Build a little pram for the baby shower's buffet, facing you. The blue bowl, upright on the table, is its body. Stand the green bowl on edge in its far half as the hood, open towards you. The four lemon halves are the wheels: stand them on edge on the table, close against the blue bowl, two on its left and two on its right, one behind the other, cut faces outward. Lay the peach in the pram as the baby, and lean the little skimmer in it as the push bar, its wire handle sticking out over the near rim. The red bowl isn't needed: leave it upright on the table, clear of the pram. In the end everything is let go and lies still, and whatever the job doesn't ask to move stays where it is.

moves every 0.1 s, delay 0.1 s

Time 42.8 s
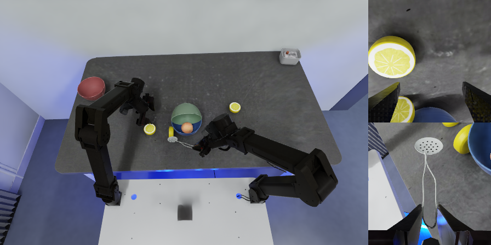C560 R509699338425566507548546574016 L458714387530595506518488598070

R491473503481522500490 L467503531507507522500
R492476504481522500490 L467504532507507522500
R492477505482522499490 L467504532507507522500
R493480505482522499490 L466503533507507522500
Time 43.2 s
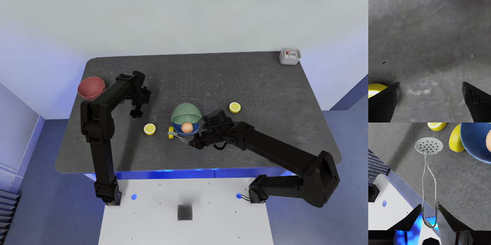C560 R505690338429570511566560546016 L448715399505599514529485594070

R494481506482522499490 L466502533507507523500
R494482507481522499490 L467502533507507523500
R493482508481522499490 L467502533507507523500
R494484509482522498490 L467501535507506522500
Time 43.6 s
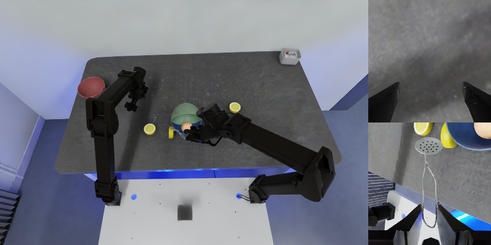C560 R502684340435575511576564511016 L436716411481596522541488590070

R494486509482522498490 L466500536508506523500
R494490511483522498490 L467500535508506522500
R494494513483522498490 L469500535508506521500
R494499517485520498490 L472500531507506519500
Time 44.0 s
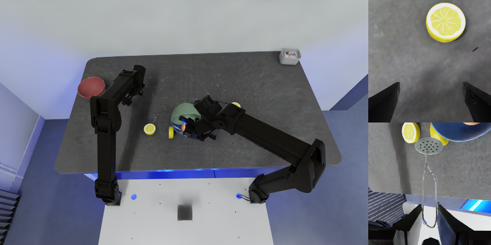C560 R500680343441580510576560475016 L425717423460586532551492585070

R495503520486518498490 L475499527506505517500
R497506521490515499490 L480499522505504514500
R497506519492512499490 L483499519505503512500
R497503515496508500490 L487499514504501509500
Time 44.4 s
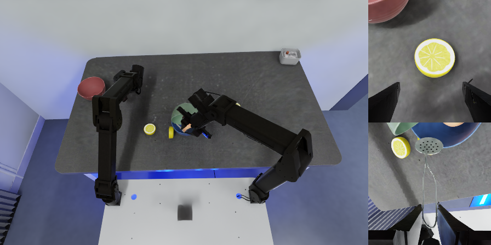C560 R498682349446584508570550450016 L417717432448575540558497581070

R498501512498505500490 L490500510503500506500
R498499508 L494500506502500504500
R499497505 L496499504501500503500
R499497503 L497499502
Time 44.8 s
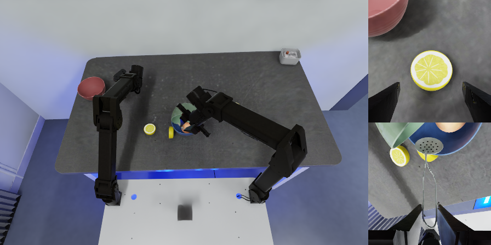C560 R497684352447585508568547444016 L415717435444571543560498580070

R499497503 L497500501
R499497503 L497500501
R499497503 L497500501
R500498502 L498501501
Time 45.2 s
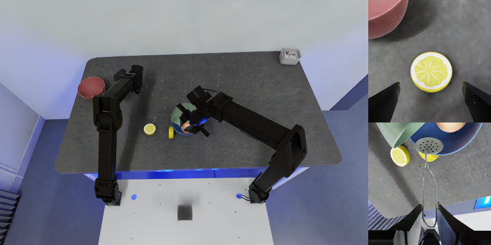C560 R497683353447584508568548444016 L415717435444571543560499580070

hold
hold
hold
hold
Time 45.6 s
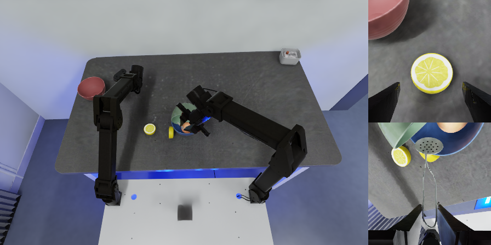C560 R497683353447584508567548444016 L414717435443570543559499580070

R499506502 L497502502500499500509
R499513504500500501490 L495505505500499499509
R499522505500499502490 L493509506500499499506
R499523505 L493510506
R498516503 L495508505
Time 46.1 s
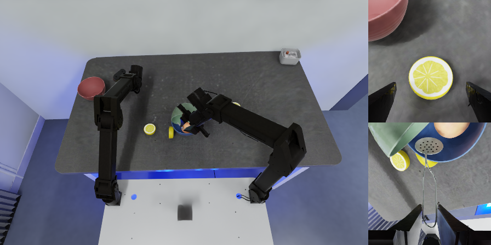C560 R497688355446584509566549443016 L412719437442570542558499581078

R498512502 L496508505
R498512502 L498508506
R499513501499499501490 L498508505
R499510500 L498506503
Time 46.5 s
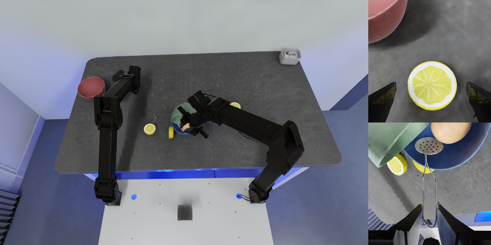C560 R497693356445583509566550444016 L410722438442570542558499582079

R499508500 L499505503
R499507500 L499506504
R500508500 L498507504
R500509499 L498507504
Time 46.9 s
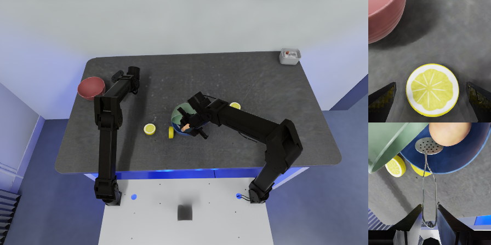C560 R496696356444583509566550444016 L408724439442570542558499582079

R500507499 L499505504
R500504499 L501503502
R500502499 L502502501
R500503498 L502501501
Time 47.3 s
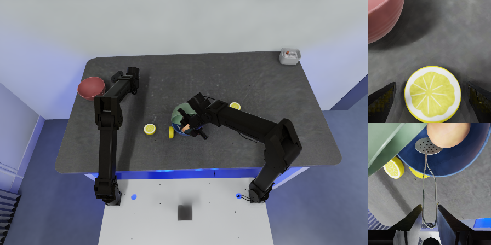C560 R496697357444583509566550444016 L407725440442570542558499582079

R500503498 L502502500
R500502498 L502502500
hold
hold
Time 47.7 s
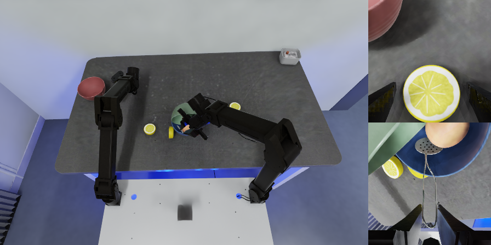C560 R496698356444583508566550444016 L408726440443570542558499581079

hold
hold
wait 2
R500500500500499500540 L500499500500500500470
R500499500500500500540 L500499500500500500470
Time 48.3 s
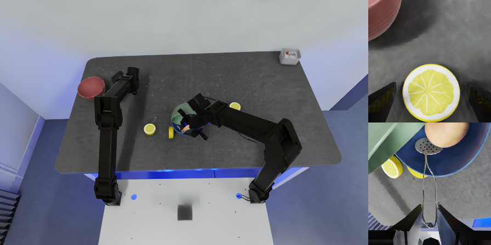C560 R496698356444583508566550444021 L408726440443570542558499581072

R500500500500500500540 L500499500500500500483
R500500501500500500533 L500499500500500500491
R500499501500500500519 L500499500500500500491
R500500501500500500507 L500499500500500500492
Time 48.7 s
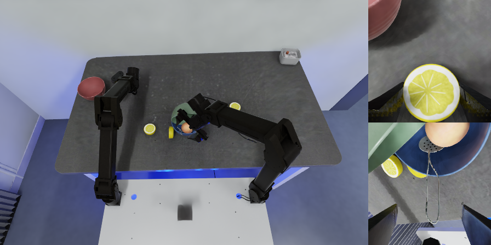C560 R496698356444583507567550444074 L408726440443570542559499581058

R500499500
R501500500
hold
R505492499 L501491500500500499490
R510485498 L502482499
R511482497502500499500 L506478495499498495490
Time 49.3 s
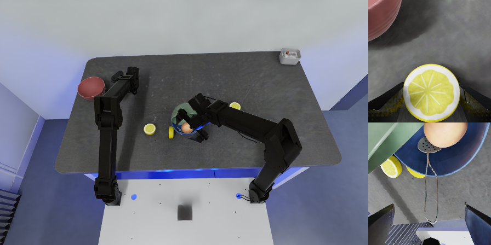C560 R497697356445583507567549444078 L408724440443571542559499581058

R508485497504500498500 L511479491498497491490
R498498494508500493500 L519486484496496487490
R489508493513500490500 L525489479495495484490
R480515491517500487500 L535492473494494480490
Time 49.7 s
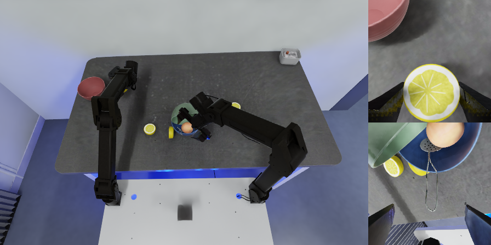C560 R498694354449585512570550448078 L412717437451578538556494583058

R478519491520501485500 L541493469494493476490
R476521494521502483500 L545496466493492474490
R476520495521502482500 L546499465492492473490
R474516501522503483500 L546501464491492473490
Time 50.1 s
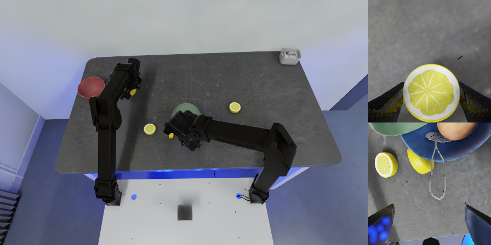C560 R489701349465588532581545463078 L428713426474592529546485588058

R473514505522502483500 L546500464491492473490
R472512511522501483500 L546499465491491473490
R472511513521501482500 L547499466492491473490
R472511516521500482500 L547499467492492473490
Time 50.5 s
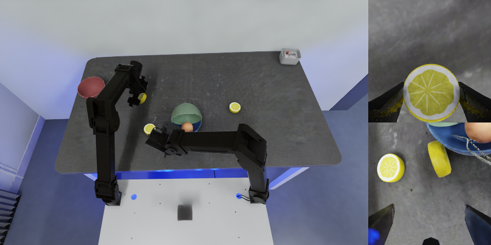C560 R476708350482582554590536475078 L445713413505598518531481593058

R472511517521499481500 L548498469492492473490
R473512519521499480500 L548498469492492473490
R474512519522499479500 L548499469492492473490
R477511518520499481500 L544500472493492474490
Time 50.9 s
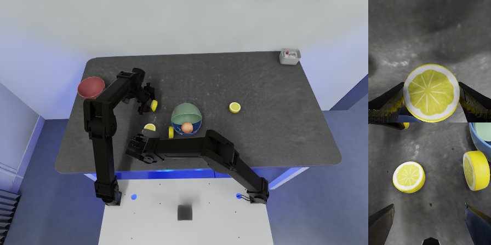C560 R463713356497567574596522484078 L462713401537592510516483597058

R480511518519499482500 L542501475494492476490
R487509517515499485500 L534504481495494480490
R492508515513499487500 L528506485496495484490
R496506511509499490500 L518505491498496489490
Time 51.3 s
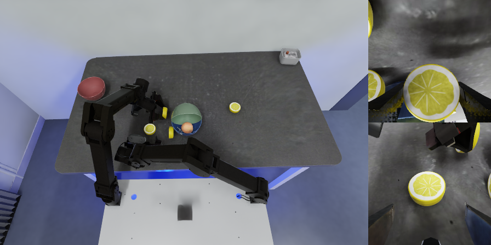C560 R454718362506551586599506490078 L476715391560580508504487599058

R498504510507500493500 L513503494499497492490
R501502506505501496500 L508499498500499496490
R502501503503501498500 L504499499
R502501501 L502498499
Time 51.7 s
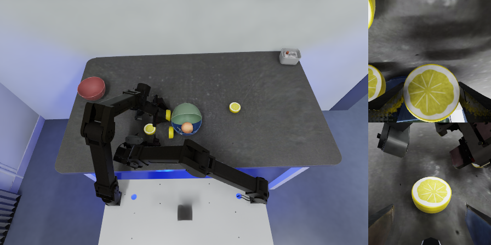C560 R453719364508545589600500491078 L479717390565575509500488599058

R502501501 L502499499
R502501501 L502499499
R502501501 L502499499
R502501500 L502499499
R501501500
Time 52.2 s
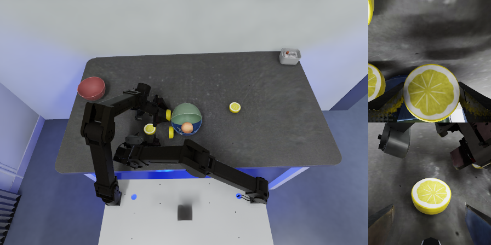C560 R453719365508544590600500491078 L480717390566575509500488599058

hold
hold
hold
hold
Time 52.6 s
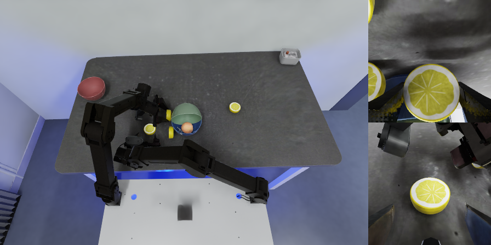C560 R453719365509543590600499490078 L480717389566575509500488599058

R501505505 L502504499
R502510510 L504508498499501499490
R503513515 L505511498
R503513516500501500500 L504512497
R501511514 L504510498
